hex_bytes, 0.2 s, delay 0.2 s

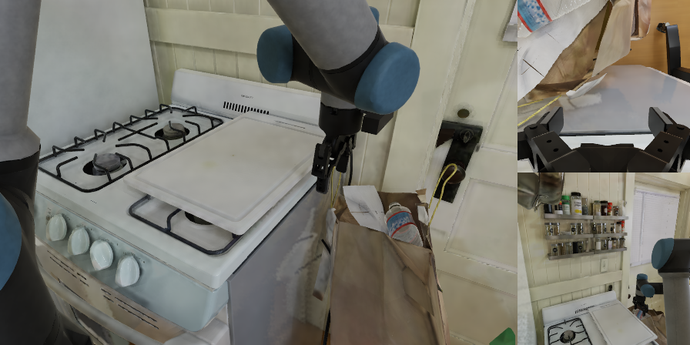R 143 353 569, -1 100 0, -56 0 -83, 85. Camera 394, 0 51 86, 100 0 0

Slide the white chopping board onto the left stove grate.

7867FC7FC800800800000
